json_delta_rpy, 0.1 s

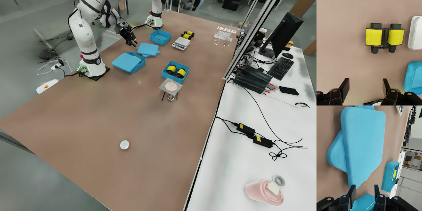R 96 -84 75, 89 -6 -45, 45 19 87, 38. L 403 627 242, -22 -23 -95, -1 -97 24, 62. Camera 828 -1101 776, -23 55 -80, 88 46 7

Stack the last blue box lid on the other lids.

{"right": {"position": {"x": 3.1, "y": -13.8, "z": 11.1}, "rotation": {"roll": -0.6, "pitch": 2.5, "yaw": -1.8}}, "left": {"grip": 0.71}}
